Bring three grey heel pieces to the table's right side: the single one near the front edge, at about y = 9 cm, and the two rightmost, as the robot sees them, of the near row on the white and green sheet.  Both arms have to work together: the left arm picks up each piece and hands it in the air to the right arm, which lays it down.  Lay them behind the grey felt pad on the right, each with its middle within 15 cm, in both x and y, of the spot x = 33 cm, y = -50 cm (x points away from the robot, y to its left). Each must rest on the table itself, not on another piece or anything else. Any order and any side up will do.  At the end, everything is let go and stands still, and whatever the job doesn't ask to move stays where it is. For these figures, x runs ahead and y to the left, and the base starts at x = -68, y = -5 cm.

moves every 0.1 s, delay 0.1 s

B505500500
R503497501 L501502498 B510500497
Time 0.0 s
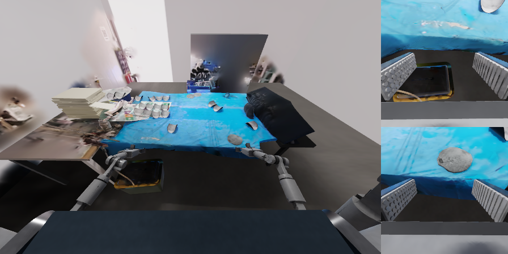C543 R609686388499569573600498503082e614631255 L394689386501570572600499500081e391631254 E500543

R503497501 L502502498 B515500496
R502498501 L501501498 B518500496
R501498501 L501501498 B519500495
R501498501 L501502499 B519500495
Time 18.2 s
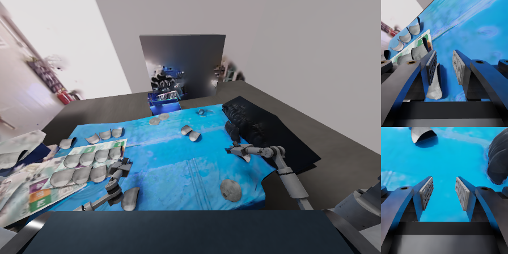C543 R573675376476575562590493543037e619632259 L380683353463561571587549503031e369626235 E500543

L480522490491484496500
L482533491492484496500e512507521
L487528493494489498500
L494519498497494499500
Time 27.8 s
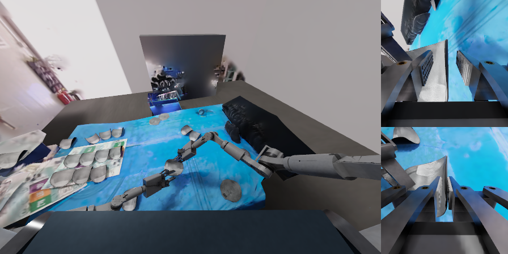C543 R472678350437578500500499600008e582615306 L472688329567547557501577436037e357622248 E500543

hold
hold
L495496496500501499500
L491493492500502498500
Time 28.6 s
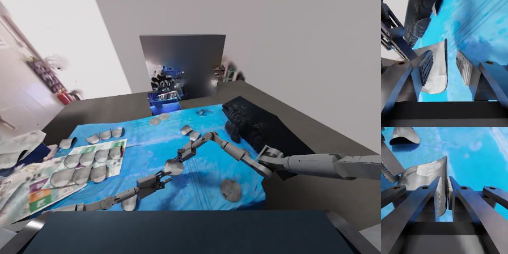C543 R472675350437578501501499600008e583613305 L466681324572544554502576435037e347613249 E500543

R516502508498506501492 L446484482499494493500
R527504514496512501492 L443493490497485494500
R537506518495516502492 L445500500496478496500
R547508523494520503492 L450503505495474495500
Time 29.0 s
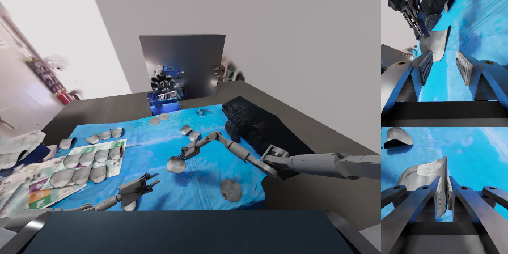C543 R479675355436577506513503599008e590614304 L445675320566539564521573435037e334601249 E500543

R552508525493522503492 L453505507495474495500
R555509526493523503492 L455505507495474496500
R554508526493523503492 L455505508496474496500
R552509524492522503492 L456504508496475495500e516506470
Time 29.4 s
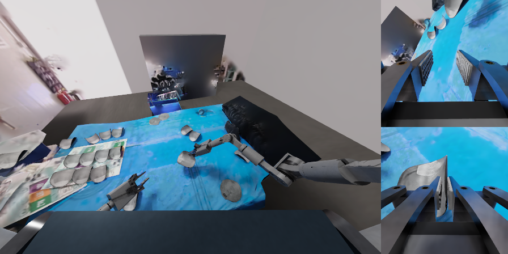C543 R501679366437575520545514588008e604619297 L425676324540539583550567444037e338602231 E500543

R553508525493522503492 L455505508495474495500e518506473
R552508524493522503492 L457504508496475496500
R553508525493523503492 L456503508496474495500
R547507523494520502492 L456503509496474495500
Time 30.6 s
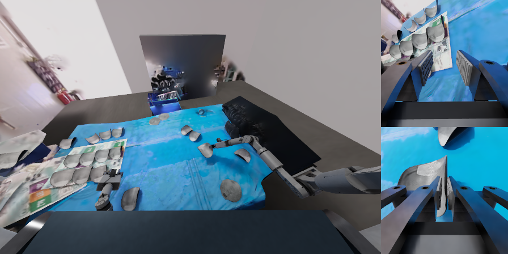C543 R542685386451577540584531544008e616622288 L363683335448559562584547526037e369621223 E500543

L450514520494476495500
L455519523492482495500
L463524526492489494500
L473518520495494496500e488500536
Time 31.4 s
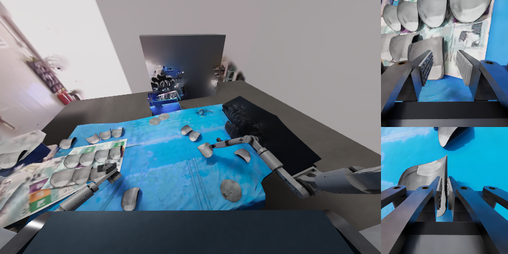C543 R542685386450577541584531544008e616622287 L340696346441573534579544543037e369626247 E500543

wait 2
R500508500 L497501502503501501500
R500515500 L495502502506503502500
R500528500500498500492 L489509502510504503500
R499537500 L483514504512505504500
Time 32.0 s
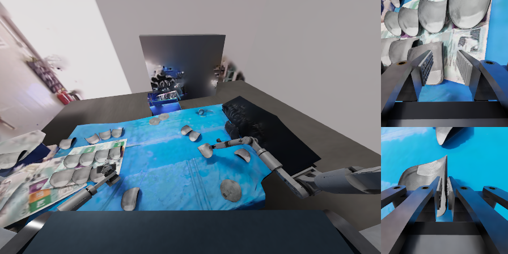C543 R542689387450577541584531544008e616622287 L339696348441569542579542543037e368625245 E500543

R500535499 L482518504507504504500
R499528498500499500492 L483518505502502502500
R499520499 L487514507
R499516499 L490511506
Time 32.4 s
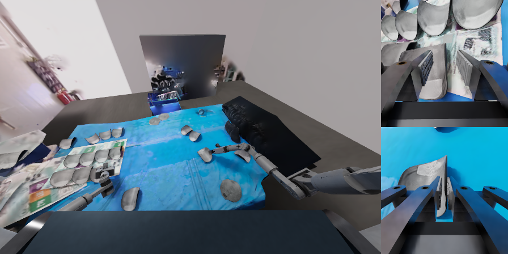C543 R543703386450577540583531546008e612623287 L332704350440562550580542543037e366624242 E500543

R499508500 L495505503
R499502500
hold
hold
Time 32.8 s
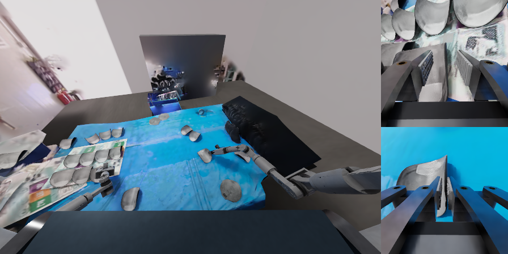C543 R542706386450577540583531546008e611623287 L330706351440562550580542543037e365624244 E500543

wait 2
R500500500500499500531 L500500500500500500462
R500500500500499500531 L500500500500500500462
R500500500500500500527 L500500500500500500474
R500500500500500500509 L500500500500500500491
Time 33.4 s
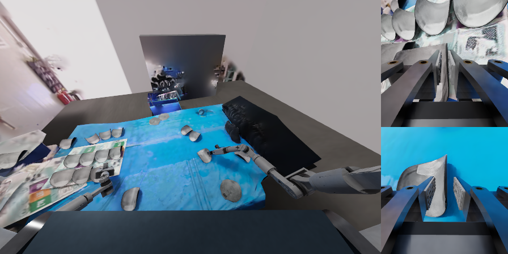C543 R542706386449577540583531547033e611623288 L330706351440562550580542543009e365624244 E500543

L500500500500500500491
L500500500500500500491
hold
R501495499 L502493500
R502490498 L503486499
R504483497 L506474498
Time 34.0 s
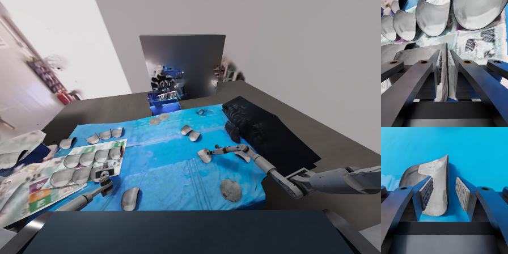C543 R541705386449577539583531547037e612623287 L331703352440562551580541544009e365624243 E500543

R506478496 L507465497
R509469495 L519457496501504501491
R510461493 L529453493501508501491
R507456490502497499500 L544465491502515502491
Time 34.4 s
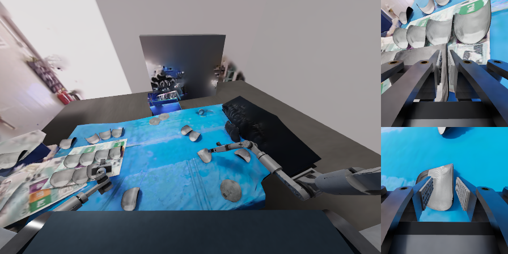C543 R543693384448576539582532547037e617622286 L337687350442561554581542541009e363622237 E500543

R504454488503495498500 L554479490503521504491
R495456483504489495500 L560494486502524505491
R486460479505484493500 L561502487502525506491e497487469
R479471479506483493500 L560506486501525506491e496488474
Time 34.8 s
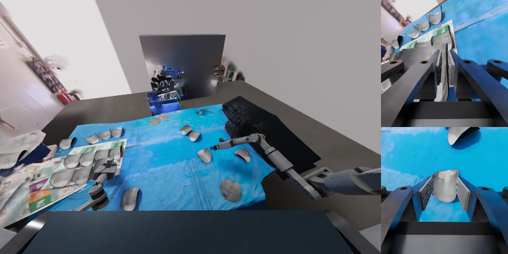C543 R543675377448578536578525557037e625620286 L360678347458554573587547515009e361618224 E500543

R475479481506482493500 L559506487502525505491
R473486480506481492500 L559505487502526505491
R472488482506481492500 L560506487502526506491
R471489481506481492500 L559506488502525506491
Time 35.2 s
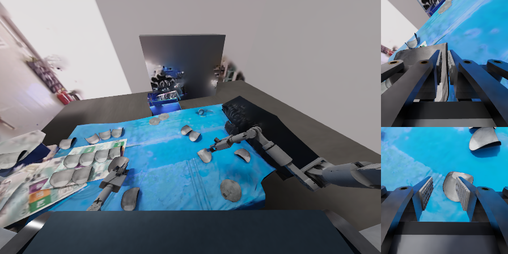C543 R532667367449581527559511580037e625615295 L390680342488548587581555480009e356613218 E500543

R471488481506481492500 L560505488502526506491
R471488480506480493500 L560504488503526506491
R471488481506480493500 L560504489503526506491
R469489481506481492500 L559504490502525505491
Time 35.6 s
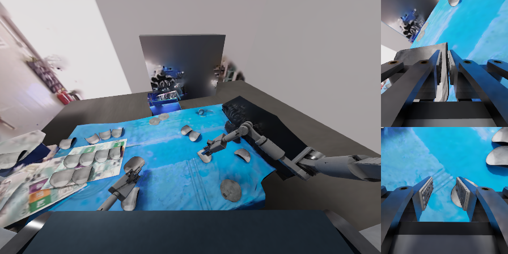C543 R520662358452585519533497594037e618611304 L416682336518546587563563454009e351611223 E500543

R466489480506481492500 L560504490503525505491
R460492478506483494500 L560504489503526505491
R455494477505485494500 L560503490503526506491
R453498479503489496500 L559503491503525505491e502508531
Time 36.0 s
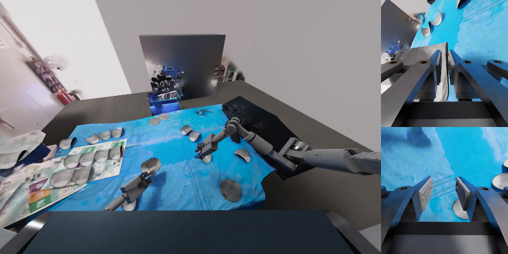C543 R505659349457589514507487599037e606608311 L442684331547545576537568437009e348612235 E500543

R452502482502493498500 L561503490503526505491
R459505484501497499500e461503495 L554502492504523505491
R464505486e468503494 L550501493503521504491
R474504490 L536501495502515503491
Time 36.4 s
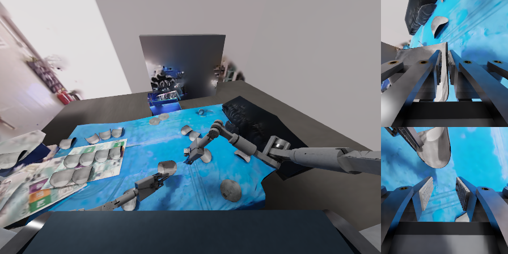C543 R489661343458590514500485599037e592608312 L463686327565546560511573432009e350615247 E500543

R484503494 L523500498502509502491
R492501497 L511500499501505501491
R497499499 L502500499
hold
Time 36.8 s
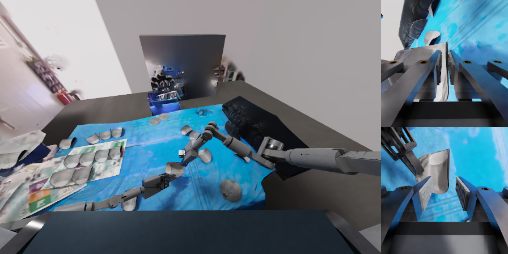C543 R483662341458590514500485599037e586608311 L472686326572547552500574433009e353617253 E500543

hold
hold
R497503502500499504500
R493506504500499507500
R488516507500499510500
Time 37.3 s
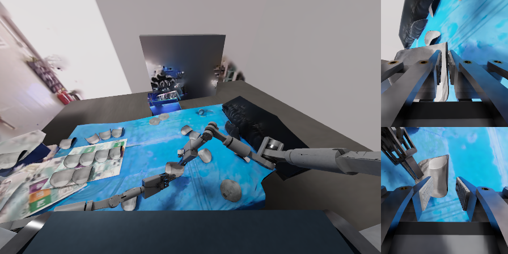C543 R480661342454587514500484599037e586609310 L472686326572547552500574433009e353617254 E500543

R481523510500498513500
R485525507499499508500
R487523504e494500498
R488516502e492497503
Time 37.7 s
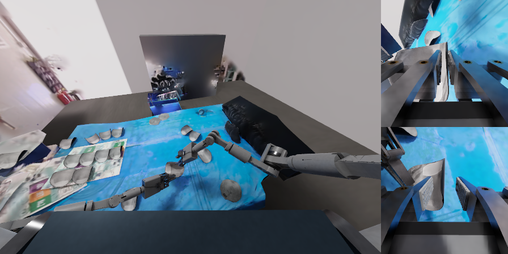C543 R475671346443581513501484599037e589613305 L472686326572547552500574433009e353617254 E500543

R491513501
R495506501
R499502500
R500500500
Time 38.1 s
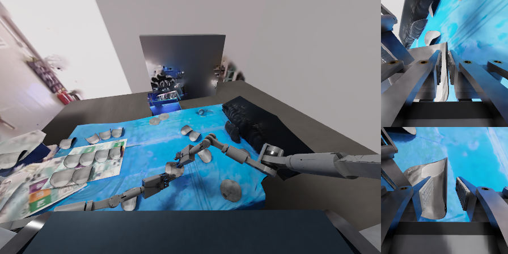C543 R472676345442581512500485599037e586612305 L472686326572547552500574433009e353617254 E500543

hold
R500500500500500500462
R500500500500500500462
R500500500500500500474
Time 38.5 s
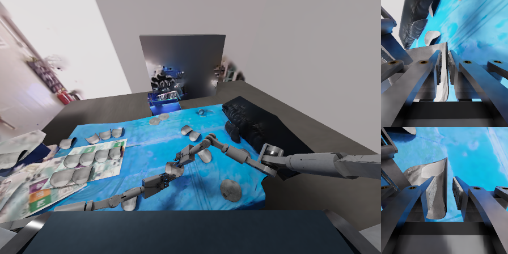C543 R472676345442581512500485599019e586612305 L472686326572547552500574433009e353617254 E500543

R500500500500500500490
R500500500500500500490
R500500500500500500490
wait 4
L500500500500500500530
L500500500500500500530
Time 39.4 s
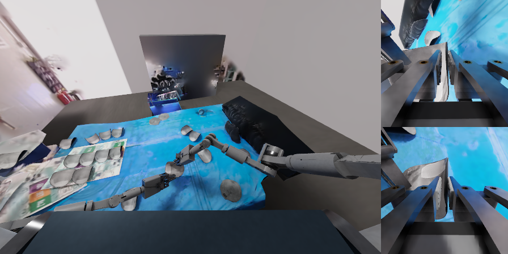C543 R472676346442581512500485599010e586612305 L472686326572547552500574433010e353617254 E500543

L500500500500500500526
L501500500500500500508
hold
hold
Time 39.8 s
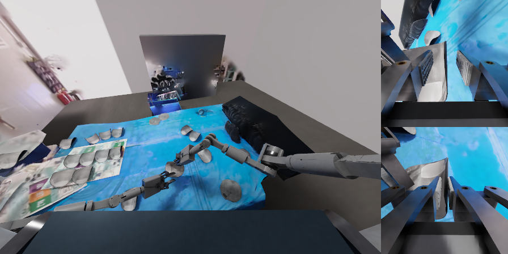C543 R472676346442581512500485599010e586612305 L472686326571547552500574433037e351616253 E500543

hold
L495496496
L489493493
L479488486
L472483480
R508500504499503501491e511497505 L462482476495493496500
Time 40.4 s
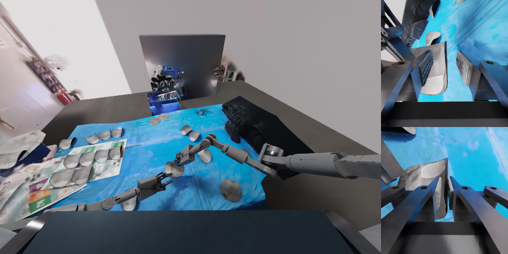C543 R472676346442581512500485599010e587612305 L466682321572547552500574433037e347613250 E500543

R516501508499505501491e518498505 L452484474490486493500
R533503517498509501491 L457494478487483492500
R543503521496513502491 L465501485486481490500
R554506526495516502491 L470504489486481489500
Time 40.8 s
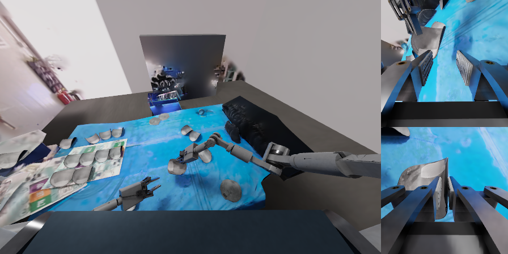C543 R479675350441579516511488599010e595613306 L449677313565547560523562425037e336602239 E500543

R559507528495517503491 L472506491486481490500
R561507529495518503491 L473506492486480490500
R561506528495518502491 L473505492486480489500
R560506528495518502491 L473505492486480490500
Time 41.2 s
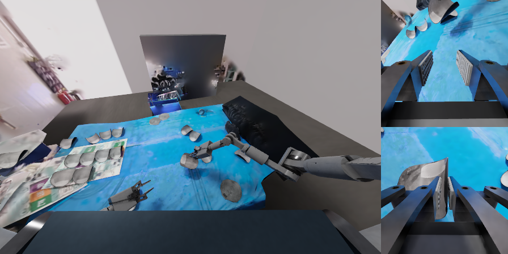C543 R507680364444579526538497592010e613617301 L436681309553551568558536427037e335600228 E500543

R560506528495518503491e529503483 L473505492485480490500
R560506527495518503491e526503483 L474505491485480489500
R560506527494518503491 L473505492486480489500
R559506527495517503491 L474505492486480490500
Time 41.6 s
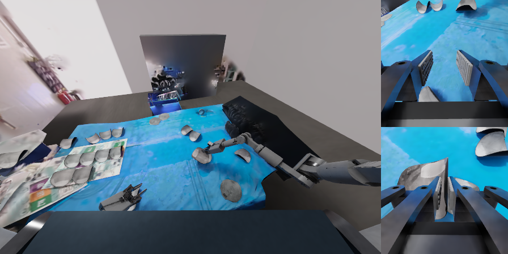C543 R531682376448578534561507579010e625618296 L424684306541559570582510444037e335596219 E500543

R560505529495518502491 L473505492486480490500
R560506528494518502491 L474504492486480489500
R559505528495517503491 L473505492486480489500
R556505525495516503491 L472505492486480489500
